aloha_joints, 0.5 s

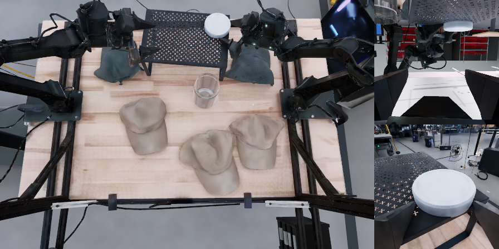R joints -47 76 24 30 -14 -5, 245 -174 141, 49 79 -37, 85 -53 0, 79. L joints 29 73 45 10 17 4, 150 79 252, 19 -94 -28, 98 20 0, 80. Camera -295 -22 927, 23 0 -97, -1 -100 0
[0.498, 1.280, 0.780, 0.179, 0.297, 0.076, 1.00, -0.816, 1.331, 0.426, 0.520, -0.252, -0.091, 0.99]

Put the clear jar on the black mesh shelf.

[0.498, 1.280, 0.780, 0.179, 0.297, 0.076, 1.00, -0.725, 1.033, 0.548, 0.038, -0.188, -0.092, 1.00]
